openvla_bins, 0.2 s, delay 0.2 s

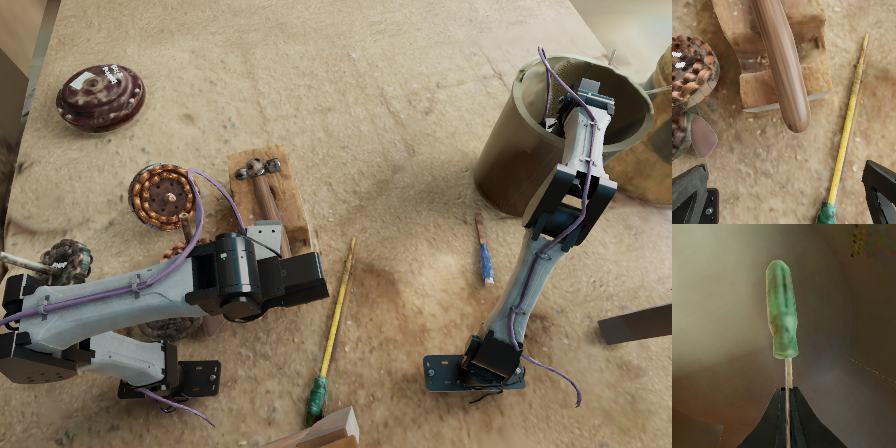R 518 -144 990, 17 33 93, 97 13 -22, 2. L -114 93 681, -2 1 100, 100 -3 2, 89. Camera 904, -1 -48 -88

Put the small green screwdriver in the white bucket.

127 131 130 125 128 128 0 128 128 128 128 128 128 255
